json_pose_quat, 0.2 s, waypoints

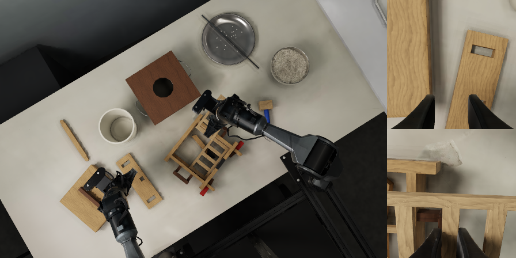R 339 -103 118, 10 5 -99, 37 -93 -1, 11. L 317 288 127, 24 3 -97, 31 -95 5, 26. Camera 247 52 1331, 8 -5 -100, -52 -86 0
{"right": {"position": [0.339, -0.103, 0.118], "rotation": [0.017, -0.981, -0.187, -0.053], "gripper": 0.011}, "left": {"position": [0.317, 0.288, 0.127], "rotation": [0.006, 0.980, 0.157, 0.121], "gripper": 0.026}}

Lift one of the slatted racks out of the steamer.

{"right": {"position": [0.343, -0.133, 0.118], "rotation": [0.015, -0.981, -0.191, -0.040], "gripper": 0.000}, "left": {"position": [0.313, 0.256, 0.120], "rotation": [0.008, 0.982, 0.158, 0.102], "gripper": 0.025}}
